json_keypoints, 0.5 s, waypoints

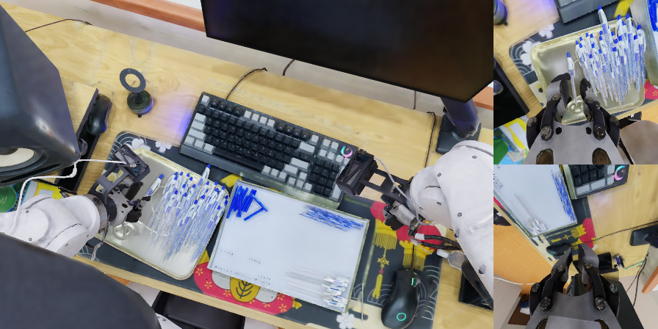R 409 -321 190, 3 8 -100, 96 -30 0, 10. L 303 160 66, 49 -22 -85, -40 -92 1, 17. Camera 205 -112 958, 25 8 -96, 31 -95 0
{"right": {"points": [405.3, -331.0, 309.1, 394.6, -316.5, 189.5, 422.9, -325.3, 189.6]}, "left": {"points": [244.5, 186.5, 167.5, 295.6, 143.4, 66.2, 310.2, 177.0, 65.8]}}

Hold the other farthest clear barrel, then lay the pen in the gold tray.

{"right": {"points": [405.6, -331.1, 308.9, 394.6, -316.7, 189.3, 423.3, -325.5, 189.4]}, "left": {"points": [242.2, 92.7, 190.8, 297.3, 33.2, 100.5, 321.9, 60.1, 105.2]}}
